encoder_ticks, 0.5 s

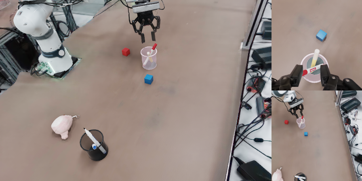R joints 19 5 9 -129 -30 133 106, 507 188 167, 20 -29 -94, -83 -56 0, 36. Camera 883 -596 744, -37 57 -74, 90 43 -12
2262,2110,2152,577,1704,3558,3257,36

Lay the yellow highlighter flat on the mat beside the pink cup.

2256,2177,2126,645,1733,3501,3392,36
